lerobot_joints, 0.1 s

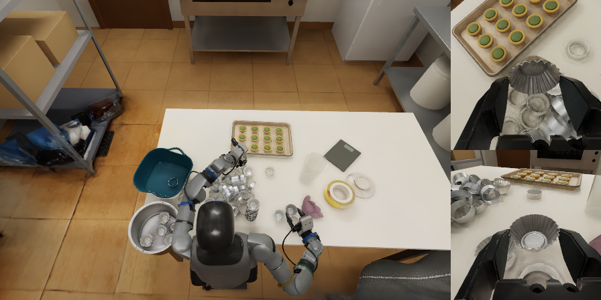R joints 34 -35 -28 4 49 -17 57, 174 -319 61, 93 34 -14, 35 -94 2, 51. L joints -104 10 -56 50 -64 59 -4, 412 -101 158, 58 -50 -65, -74 -66 -15, 52. Camera -193 -20 1123, 56 -1 -83, -3 -100 -1
{"right_j1.pos": 34.4, "right_j2.pos": -35.2, "right_j3.pos": -27.8, "right_j4.pos": 3.9, "right_j5.pos": 49.1, "right_j6.pos": -16.9, "right_j7.pos": 57.4, "right_grip.pos": 62, "left_j1.pos": -104.4, "left_j2.pos": 10.0, "left_j3.pos": -55.8, "left_j4.pos": 50.4, "left_j5.pos": -63.7, "left_j6.pos": 58.9, "left_j7.pos": -4.0, "left_grip.pos": 63}

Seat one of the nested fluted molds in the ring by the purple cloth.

{"right_j1.pos": 36.4, "right_j2.pos": -35.4, "right_j3.pos": -29.2, "right_j4.pos": 5.6, "right_j5.pos": 50.6, "right_j6.pos": -16.5, "right_j7.pos": 59.8, "right_grip.pos": 43, "left_j1.pos": -104.4, "left_j2.pos": 10.0, "left_j3.pos": -55.8, "left_j4.pos": 50.4, "left_j5.pos": -63.7, "left_j6.pos": 58.9, "left_j7.pos": -4.0, "left_grip.pos": 57}
